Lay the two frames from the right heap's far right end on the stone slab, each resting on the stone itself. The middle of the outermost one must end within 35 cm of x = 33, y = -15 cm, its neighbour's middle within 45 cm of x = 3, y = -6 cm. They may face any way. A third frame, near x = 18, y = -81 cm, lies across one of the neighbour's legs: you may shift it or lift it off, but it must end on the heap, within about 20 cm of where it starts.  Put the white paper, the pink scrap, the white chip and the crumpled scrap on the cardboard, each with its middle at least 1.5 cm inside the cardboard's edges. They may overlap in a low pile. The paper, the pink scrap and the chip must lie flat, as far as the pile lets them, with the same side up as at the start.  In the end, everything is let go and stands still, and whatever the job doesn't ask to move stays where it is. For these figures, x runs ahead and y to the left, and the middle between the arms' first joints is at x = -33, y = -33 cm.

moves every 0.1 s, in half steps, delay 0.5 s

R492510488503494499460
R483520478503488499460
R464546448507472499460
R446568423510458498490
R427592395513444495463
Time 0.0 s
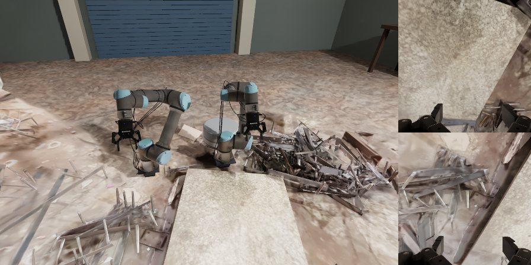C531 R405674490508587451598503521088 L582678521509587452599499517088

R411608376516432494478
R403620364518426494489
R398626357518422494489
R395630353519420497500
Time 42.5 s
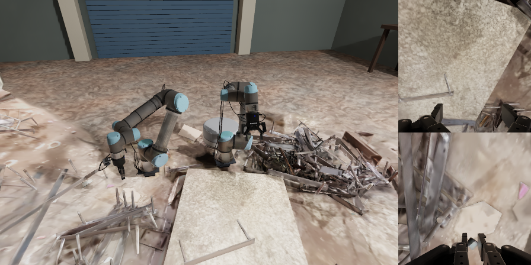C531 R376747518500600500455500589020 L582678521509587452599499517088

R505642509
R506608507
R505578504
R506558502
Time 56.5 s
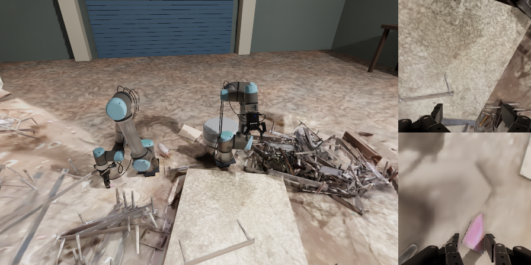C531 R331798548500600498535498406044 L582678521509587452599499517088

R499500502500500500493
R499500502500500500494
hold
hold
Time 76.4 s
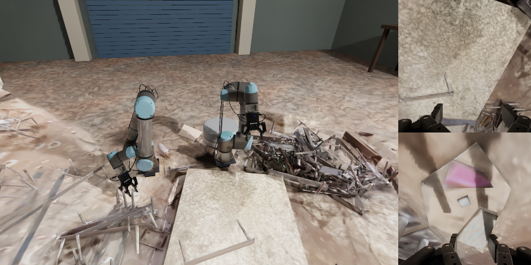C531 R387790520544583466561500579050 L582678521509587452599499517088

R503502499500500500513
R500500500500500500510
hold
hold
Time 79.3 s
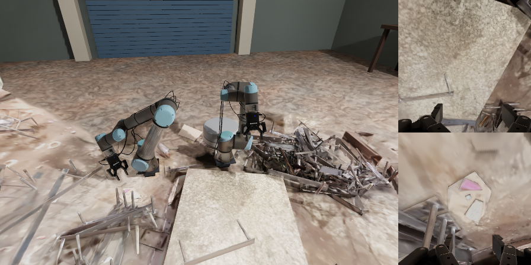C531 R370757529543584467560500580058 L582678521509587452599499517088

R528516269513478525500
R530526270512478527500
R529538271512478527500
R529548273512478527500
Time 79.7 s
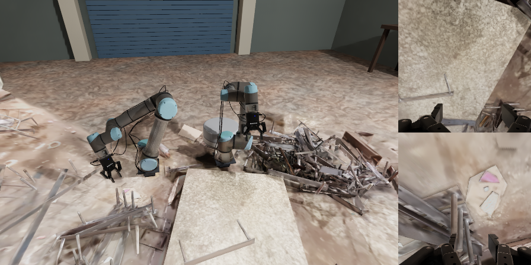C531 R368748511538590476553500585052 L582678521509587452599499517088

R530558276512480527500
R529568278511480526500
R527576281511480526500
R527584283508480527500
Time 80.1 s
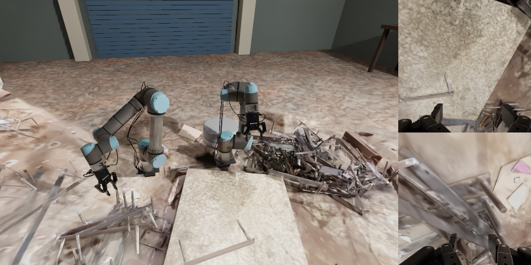C531 R370749484529594485545500589052 L582678521509587452599499517088

R527592288508478527500
R526596290508478527500
R524608310509480525500
R522616329508482523500
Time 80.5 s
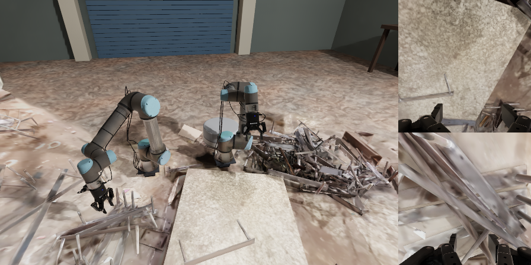C531 R373755457520598492537500593052 L582678521509587452599499517088

R517632373506488518500
R513646412504492510500
R509634447502496505500
R507616473
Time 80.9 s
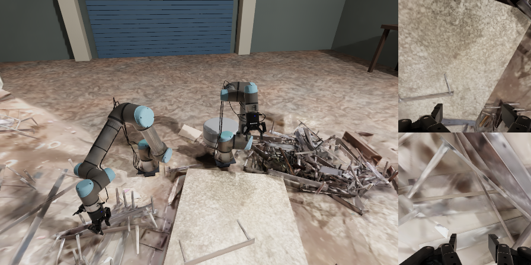C531 R375765432509600497529500596052 L582678521509587452599499517088

R505592487
R504572495
R503548499
R504532502
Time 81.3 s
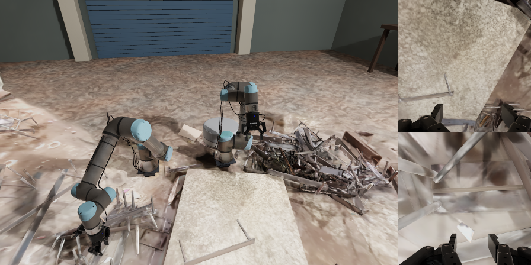C531 R377780415501600500524500597052 L582678521509587452599499517088

R504520502
R504512502
R504508502
R504504502
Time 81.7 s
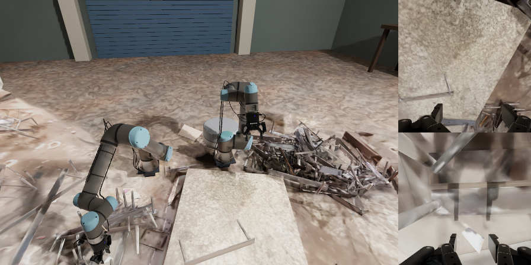C531 R377792412500600500523500597052 L582678521509587452599499517088

hold
hold
hold
hold
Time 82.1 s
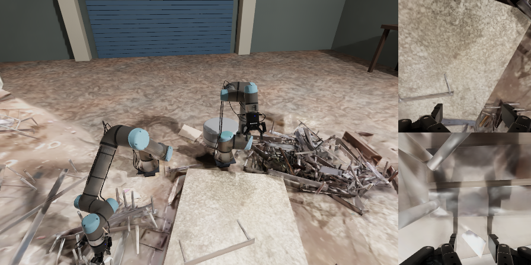C531 R377795412500600500523500597052 L582678521509587452599499517088

hold
hold
hold
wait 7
R499502502
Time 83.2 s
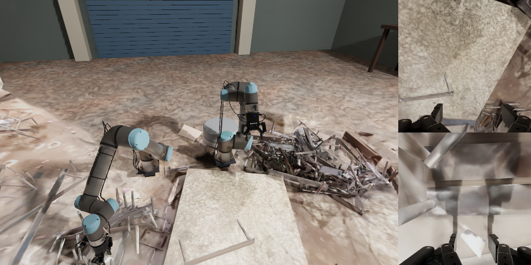C531 R378795412501600500523499597052 L582678521509587452599499517088

R497502501
R497504503
R497506503499502502500
R497506503
R498506504
R498506504
R498506504
R499508502
R499508502
R499508502
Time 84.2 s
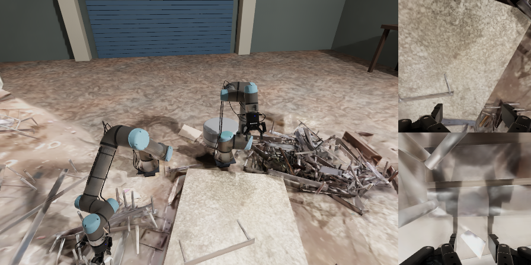C531 R377795412500600500523500597052 L582678521509587452599499517088

R501508503
R502508501
R502506501
R500506500
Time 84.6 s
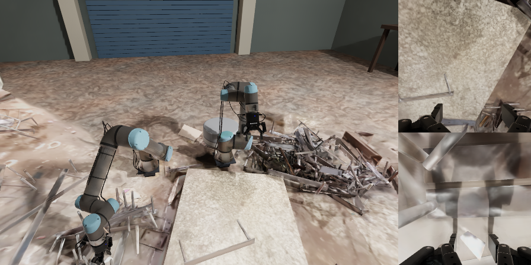C531 R377796412500600500524501597052 L582678521509587452599499517088

R500506500
R502506501
R502506501
R502508501
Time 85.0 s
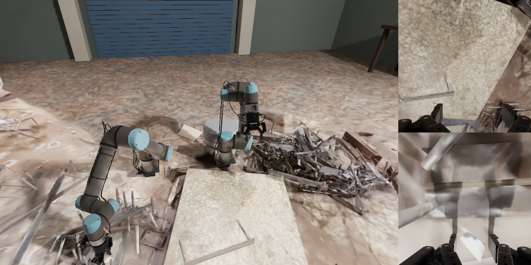C531 R377796413500600500524501597052 L582678521509587452599499517088

R502508501
R500508500
R500508500
R500506500
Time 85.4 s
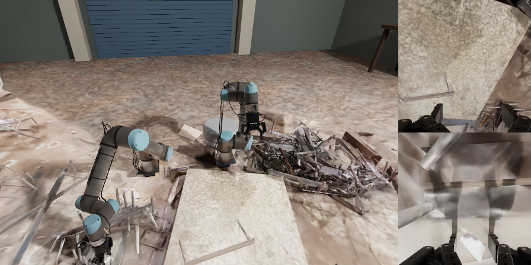C531 R377797413500600500524501597052 L582678521509587452599499517088

R500506500
R500506500
R500500500
hold
R500498500
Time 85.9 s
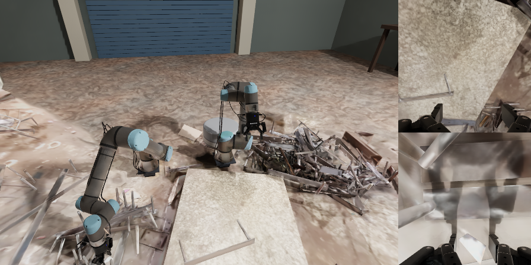C531 R377798413500600500524501597052 L582678521509587452599499517088

R502496501
R502494501
R502492501
R501490498
R501490498
R502492496
R500492496
R500494496
R500494496
R501494498
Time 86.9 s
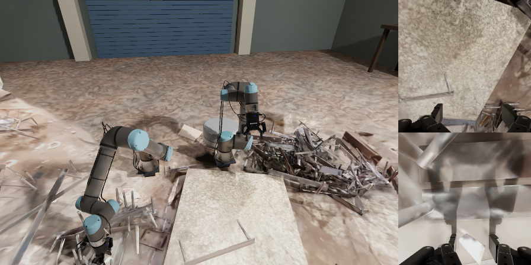C531 R377798413500600500524500597052 L582678521509587452599499517088

R501496498
hold
hold
hold
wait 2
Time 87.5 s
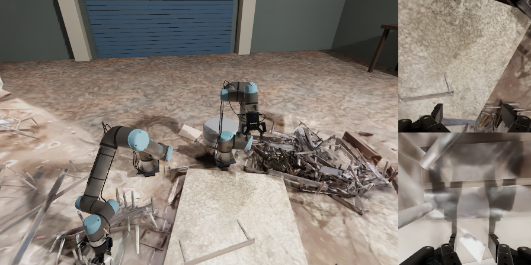C531 R377797413500600500524500597052 L582678521509587452599499517088

R502504501
R502504501
R502504501
R502504501
R501504503
R501504503
R501504503
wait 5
R498498499500502500460
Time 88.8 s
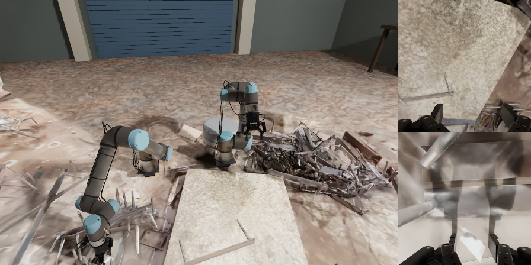C531 R377797413500600500524500597052 L582678521509587452599499517088

R498498499500502500460
R498498499500502500460
hold
R498498499500500500460
R498498499500500500460
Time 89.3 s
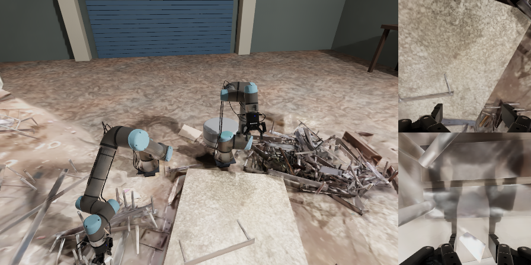C531 R377797413500600500524500597052 L582678521509587452599499517088

R500500500500500500460
hold
hold
hold
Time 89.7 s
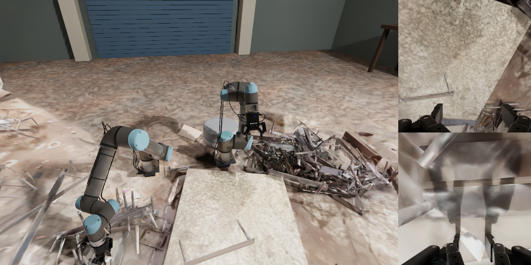C531 R377797413500600500525500597041 L582678521509587452599499517088

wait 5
R500484500
R500466500
R499428513500502500490
R499394523500506500490
R497372564500520500490
R496364602500534500490
R496362637500546500490
R495366661500554500490
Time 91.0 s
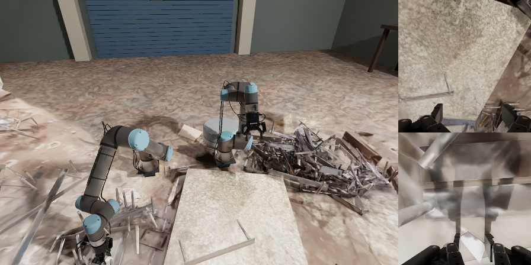C531 R377796413500600500525500597040 L582678521509587452599499517088

R495372676500560500490
R496378685500562500490
R495384691500564500490
R495390696500566500490
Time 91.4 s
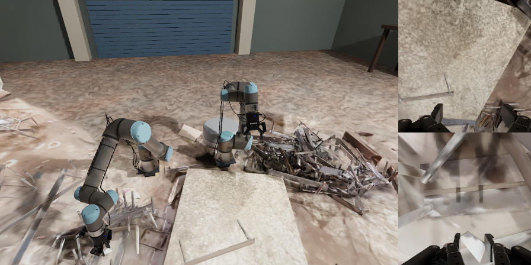C531 R377782419500600500531500595040 L582678521509587452599499517088

R496400700500568500490
R494408704500568500490
R494422710500570500490
R495432713500570500490
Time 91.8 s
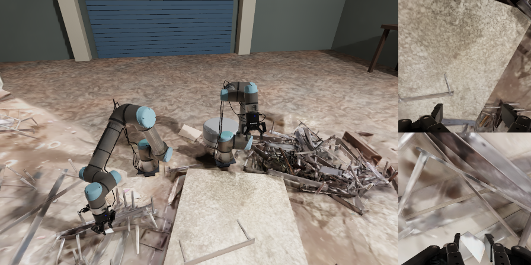C531 R376766439500600500553500585040 L582678521509587452599499517088

R495444717500572500490
R496454720500574500490
R496472720500576500490
R497490718500576500490
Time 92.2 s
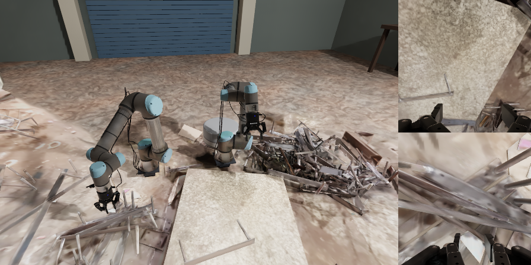C531 R375753463500600500574500567040 L582678521509587452599499517088

R499534688500566500490
R499574656500556500490
R501626611500538500490
R501664574500524500490
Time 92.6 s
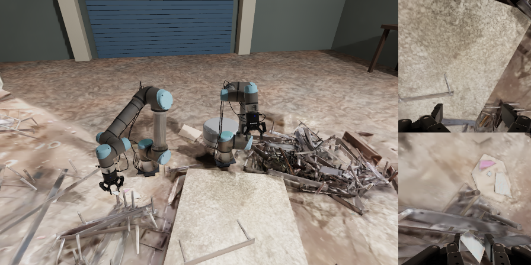C531 R374746489500600500591500542040 L582678521509587452599499517088

R501690544500512500490
R502704527
R504690517
R504672510
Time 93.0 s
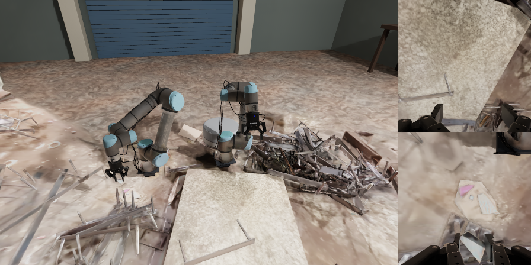C531 R374748512500600500599500515040 L582678521509587452599499517088

R506632507
R505600504
R505572504
R503554503
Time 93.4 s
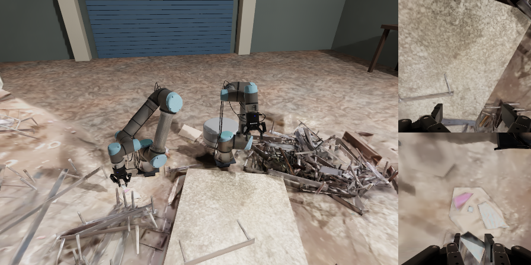C531 R373770518500600500600500508040 L582678521509587452599499517088

R501536503
R502522501
R500512500500500500514
R500506500500500500513
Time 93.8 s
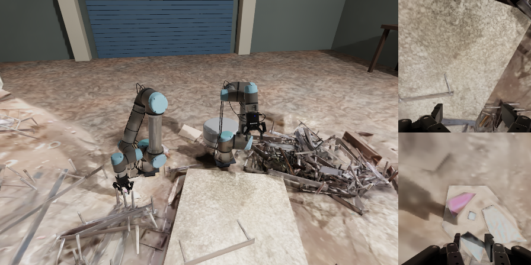C531 R373787519500600500600500507040 L582678521509587452599499517088

R500504500500500500513
R500502500500500500513
R502502501500500500510
hold
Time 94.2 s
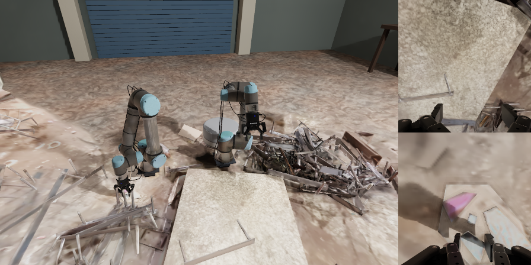C531 R374792519500600500600500507040 L582678521509587452599499517088

hold
hold
hold
hold
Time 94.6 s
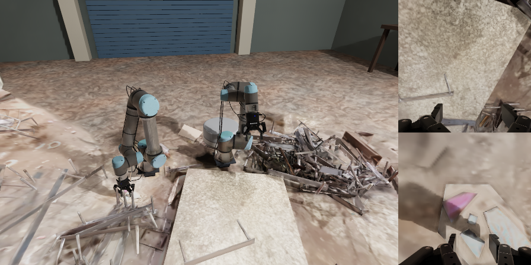C531 R374793519500600500600500507054 L582678521509587452599499517088

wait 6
R498480499
R498462499
R498418499
R498378499
R499336497
R500304496
R502296486501490498481
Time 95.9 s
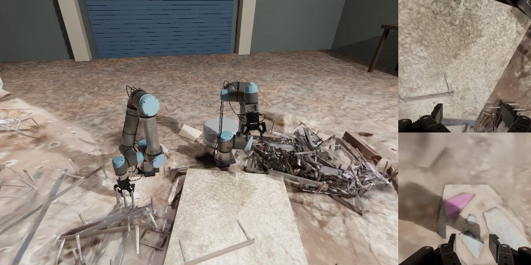C531 R374792520500600500600500507054 L582678521509587452599499517088

R506296476501480498481
R509322447502446494481
R513346419506414492490
R515384391507388488495
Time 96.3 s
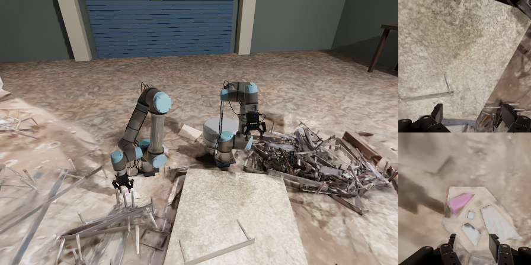C531 R373777519500600500600500507054 L582678521509587452599499517088

R515414372510370487500
R516446359513360486500
R515468352514354487500
R514496348517352490500
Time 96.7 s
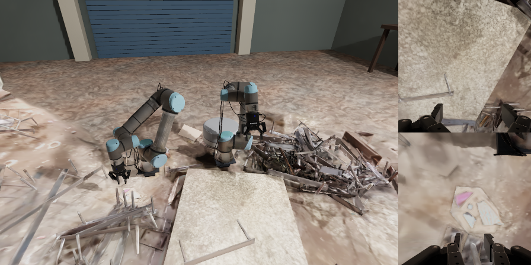C531 R374756516501600501599499517037 L582678521509587452599499517088

R514516348518352494500
R515540346519352497500
R513556345520352500500
R513576347519352501500
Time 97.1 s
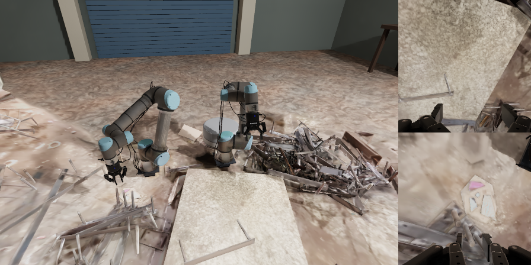C531 R375744502504600506578493562034 L582678521509587452599499517088

R512590349517354505500
R506604377516378504500
R501616405511402505500
R496608442509436504500
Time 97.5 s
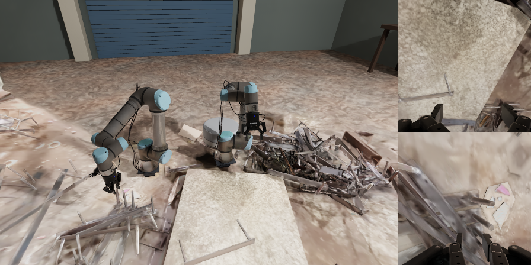C531 R377745484501599515527485595034 L582678521509587452599499517088

R493596471506460502500
R494568489504480502500
R494546498502490501500
R497526501
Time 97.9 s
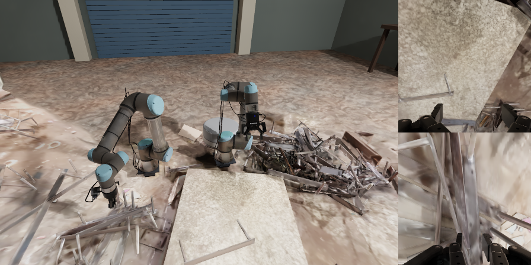C531 R378755467489598519470478593034 L582678521509587452599499517088

R497516501
R500508500
R500506500
hold
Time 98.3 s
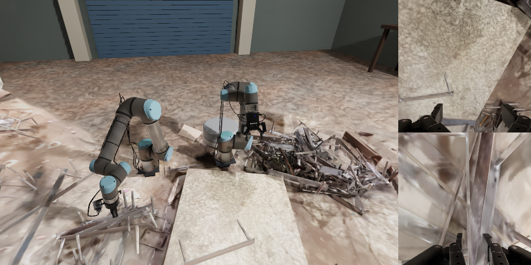C531 R377766462484597519452475584034 L582678521509587452599499517088

hold
hold
hold
hold
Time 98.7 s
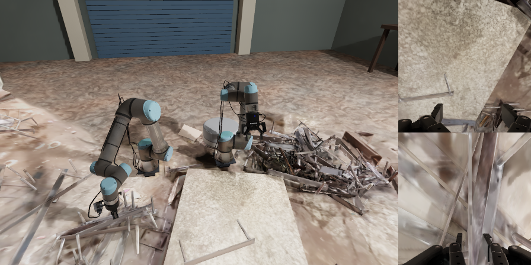C531 R377768462483597519451475583034 L582678521509587452599499517088

hold
R500510504496498498500
R499522508492496499500
R497544512490496498500
R494560515487496499500
R492564514490496498500
R492568514492498499500
R491558511
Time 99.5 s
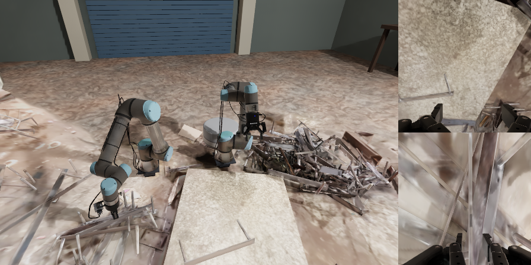C531 R377769462484597519450475583034 L582678521509587452599499517088

R492548509
R493532506
R497520503
R497510501500500500466
